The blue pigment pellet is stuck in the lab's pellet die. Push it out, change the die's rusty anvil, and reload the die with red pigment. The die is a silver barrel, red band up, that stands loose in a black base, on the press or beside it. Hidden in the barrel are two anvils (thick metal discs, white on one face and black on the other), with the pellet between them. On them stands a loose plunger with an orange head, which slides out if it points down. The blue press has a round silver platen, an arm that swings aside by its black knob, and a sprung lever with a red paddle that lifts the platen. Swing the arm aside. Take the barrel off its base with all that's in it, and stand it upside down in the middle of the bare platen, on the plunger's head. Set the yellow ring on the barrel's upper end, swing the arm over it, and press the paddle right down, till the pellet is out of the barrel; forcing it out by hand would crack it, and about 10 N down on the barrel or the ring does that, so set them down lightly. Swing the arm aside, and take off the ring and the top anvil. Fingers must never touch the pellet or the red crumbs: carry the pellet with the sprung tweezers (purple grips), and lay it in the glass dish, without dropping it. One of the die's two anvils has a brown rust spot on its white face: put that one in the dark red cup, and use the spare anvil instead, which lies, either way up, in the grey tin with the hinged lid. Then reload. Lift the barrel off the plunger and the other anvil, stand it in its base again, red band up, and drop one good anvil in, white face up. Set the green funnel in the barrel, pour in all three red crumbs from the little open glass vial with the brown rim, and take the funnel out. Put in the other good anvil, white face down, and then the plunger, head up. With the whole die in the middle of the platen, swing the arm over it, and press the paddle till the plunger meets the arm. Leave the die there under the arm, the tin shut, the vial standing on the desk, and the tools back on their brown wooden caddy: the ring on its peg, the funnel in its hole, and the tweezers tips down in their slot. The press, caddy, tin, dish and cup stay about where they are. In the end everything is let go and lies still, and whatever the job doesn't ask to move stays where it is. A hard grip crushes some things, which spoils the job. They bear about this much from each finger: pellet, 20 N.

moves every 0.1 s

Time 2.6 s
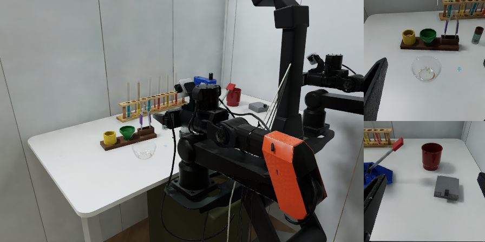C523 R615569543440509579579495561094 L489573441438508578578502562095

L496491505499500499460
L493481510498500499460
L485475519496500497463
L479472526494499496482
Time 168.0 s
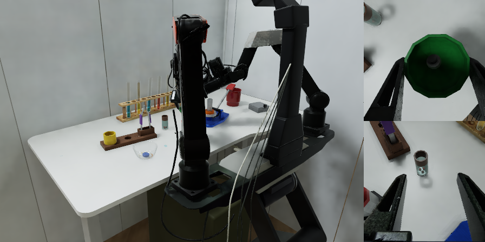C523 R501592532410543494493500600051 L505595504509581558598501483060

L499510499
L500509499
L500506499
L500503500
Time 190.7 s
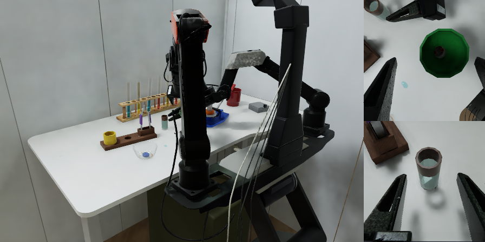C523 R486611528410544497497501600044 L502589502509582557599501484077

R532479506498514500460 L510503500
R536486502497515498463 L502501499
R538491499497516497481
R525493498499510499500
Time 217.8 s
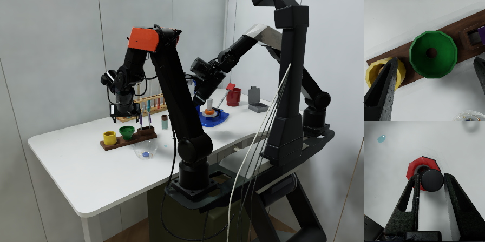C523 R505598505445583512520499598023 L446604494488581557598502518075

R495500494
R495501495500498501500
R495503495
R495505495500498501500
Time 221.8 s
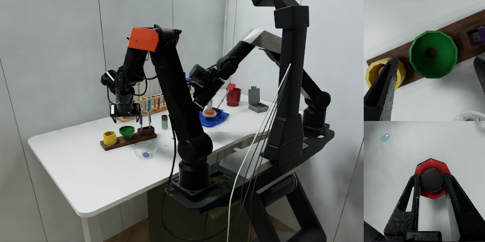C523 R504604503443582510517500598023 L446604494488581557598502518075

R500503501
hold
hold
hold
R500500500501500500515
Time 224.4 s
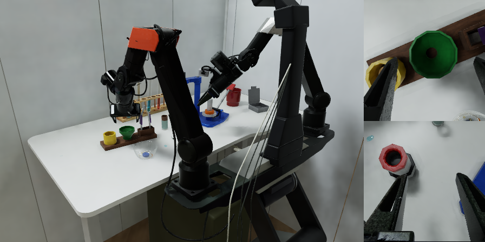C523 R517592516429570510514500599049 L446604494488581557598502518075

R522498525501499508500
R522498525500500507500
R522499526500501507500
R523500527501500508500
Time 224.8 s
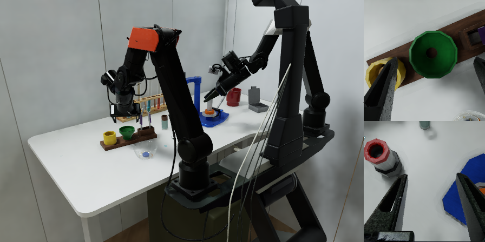C523 R524590525421561509512500599049 L446604494488581557598502518075

R522501525501501507500
R522503526501501507500
R521504525501500507500
R519506523501501505500
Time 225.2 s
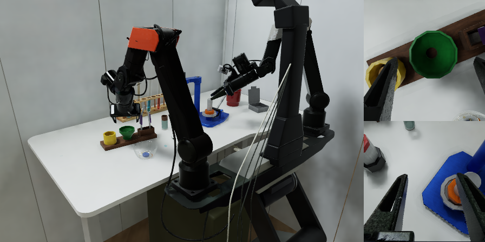C523 R531591535416553510511500599049 L446604494488581557598502518075

R515506519500501505500
R512506516500500505500
R511509515500500503500
R509509512500501502500
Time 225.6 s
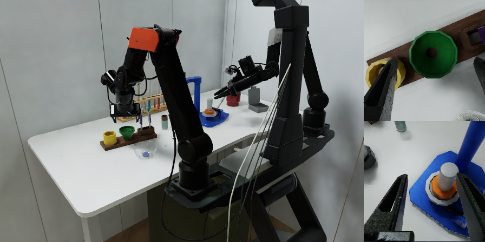C523 R535592541412546510511500599049 L446604494488581557598502518075

R507506509
R506506507500500501500
R504504506
R505506507500500501500
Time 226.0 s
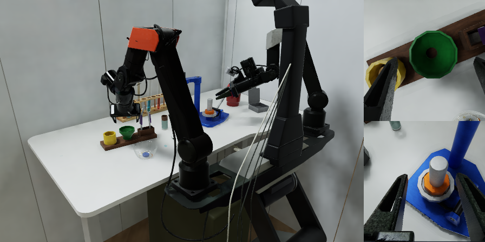C523 R537594544411544510511500599049 L446604494488581557598502518075

R504505506501500502500
R505506506
R503505503
R502502502
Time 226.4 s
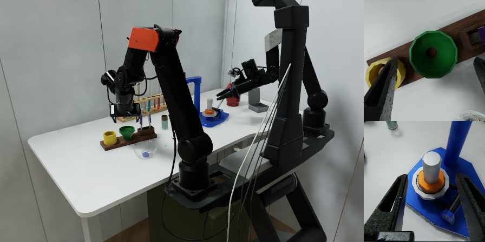C523 R538595545410543510511499599049 L446604494488581557598502518075

hold
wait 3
R494503499500499501500
R489506499
R486510500
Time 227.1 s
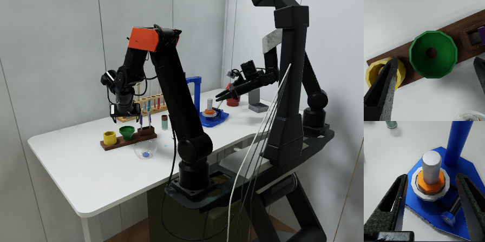C523 R537597546410543510510500599049 L446604494488581557598502518075

R485509501499499501500
R486507501
R491505500
R493503500
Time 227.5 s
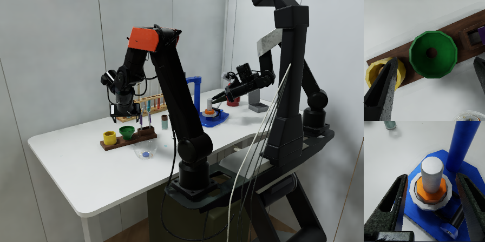C523 R533599546410543509510500600049 L446604494488581557598502518075

R493503500
R492504500
R491504499
R494503500
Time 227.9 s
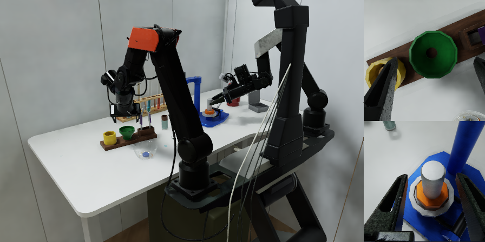C523 R530601546410543508509500600049 L446604494488581557598502518075

R495502500
R495502500
R495501500
R497501499
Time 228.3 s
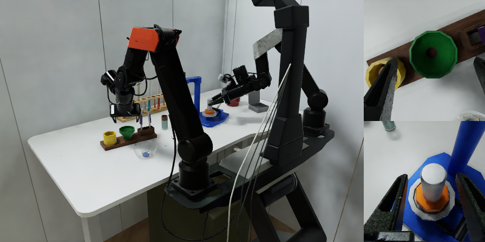C523 R529602546410543508509500600049 L446604494488581557598502518075

R498500500500500500463
R499500500500500500463
R499499500500500500476
R499499499500500500489
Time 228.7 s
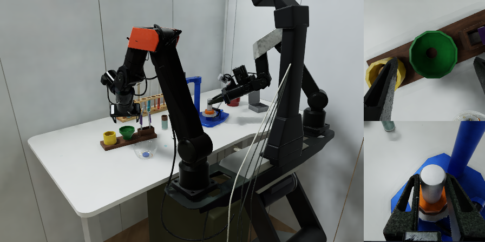C523 R529602546410542508509500600023 L446604494488581557598502518075

R499499500500500500489
R499500500500500500489
hold
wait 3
R500494500 L507498498501499495491
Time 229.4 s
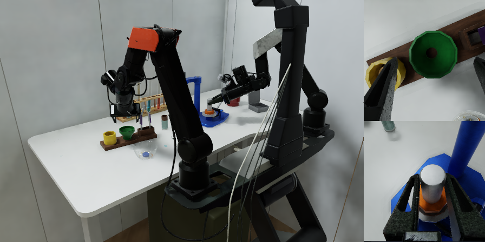C523 R529602546410543508509500600023 L446604494489581557598501518073

R500489500501499501490 L514497495501498491491
R500481498503497502490 L522493495502496486495
R499475497506496504490 L527489498503496483500
R499471495510493507490 L530487501503497482500
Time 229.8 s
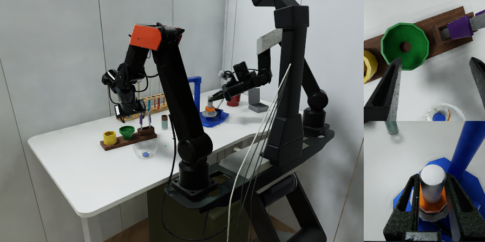C523 R529596545409541507505495600023 L455602493503580560595480523067

R501473492513490507490 L529486504503497482500
R502476491514490507490 L530486507503498482500
R503477490514490508490 L531486510503498482500
R502477488514490508490 L532485512503499482500
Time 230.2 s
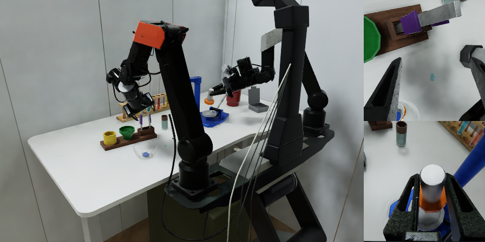C523 R529588542405532501492475596023 L467597496521574563584453526067

R503478488513490508490 L533485513503500482500
R502476487513490509490 L533485515503500482500
R503477488514490509490 L533485515503501482500
R503478487514490509490 L533486516502502482500
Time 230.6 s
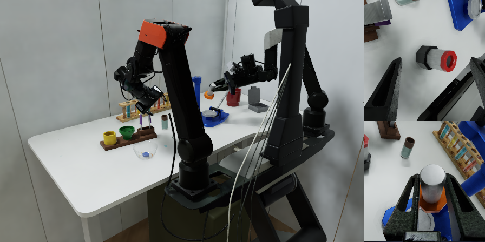C523 R530581537403523492482455588023 L479591501539564566568431526067

R503478487514490508490 L533486516502502482500
R503478486514490509490 L534486515502503481500
R504478487514490509490 L535486514501503481500
R503478487514490509490 L534486514500504481500
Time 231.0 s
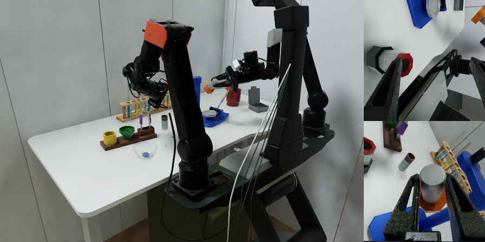C523 R531574531403516481476437574023 L491584507556548567546414523067

R503477487513490509490 L534485514501505482500
R503478487513490510490 L532485514500504482500
R503478487514491510490 L532485513500505482500
R503479487514491510490 L531484512499506482500
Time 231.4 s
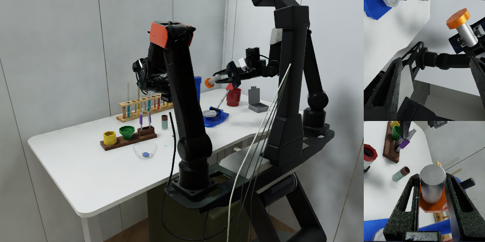C523 R533567526405510470474422557023 L503576513570531564522405521067

R504478486514490510490 L529485512498506482500
R504479487514491510490 L527485512498506484500
R504479487514491510490 L526486510498506485500
R503482489511492509490 L523487509498505486500
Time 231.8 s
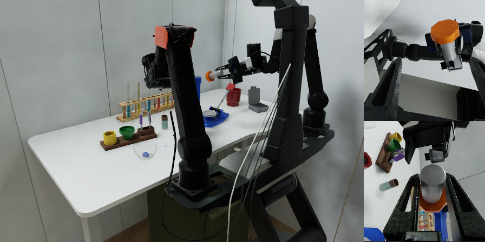C523 R534561520409506459478410537023 L512568518580514559500403524067

R502485492508495507490 L519491507498505489500
R502490495505497505490 L514496505498504493500
R502493497502498503490 L511497504498503494500
R501495499 L510496503498503494500
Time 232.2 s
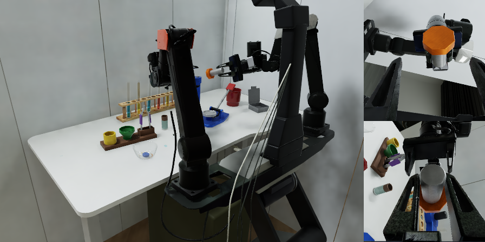C523 R535559519410504456480408532023 L516565520583507555490404527067

R500495500 L509496503499503495500
R500495500 L508498502498502496500
R501496500 L506500501499502497500
R501497500 L506499501499502497500
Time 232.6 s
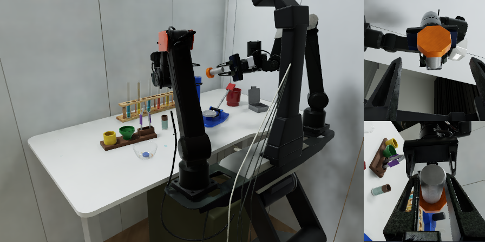C523 R535558518410504456481407532023 L518563521584503553486405528067

R500498500 L506498502498502496500
L507498502498502496500
L506500501
L504502500
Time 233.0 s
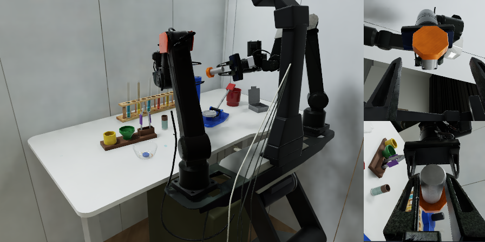C523 R535558518410503456481407531023 L520561522585500552482406530067

L502502499
L502501499
L502501499
L502501499
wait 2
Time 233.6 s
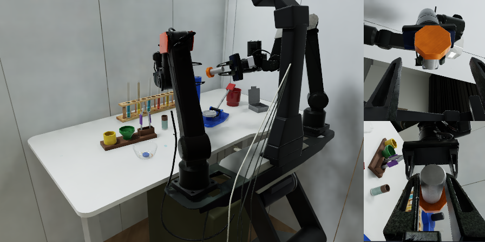C523 R535558518410503456481407531023 L521562522586500552482406530067

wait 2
L504500503
L509499506
L514499508499500499500
L515499508
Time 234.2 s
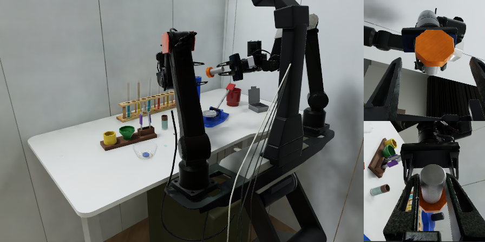C523 R535558518410503456481407531023 L524562523585500552481407532067

L514500507
L509500505
L507500504
L507499504
